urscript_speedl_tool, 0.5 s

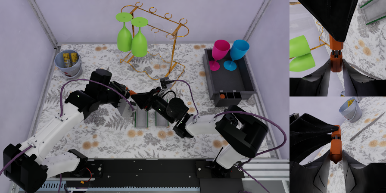R -45 743 439, -75 -11 65, 45 65 61, 20. L -97 738 465, 61 64 46, -39 76 -53, 20. Camera 945, -1 86 50, 100 1 0

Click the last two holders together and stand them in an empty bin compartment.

speedl(in_tool([0.000, 0.000, 0.000, 0.00, 0.00, 0.00]), a=5) # right
rq_move(211) # right
speedl(in_tool([0.030, 0.002, 0.006, 0.00, 0.12, 0.03]), a=5) # left
rq_move(214) # left
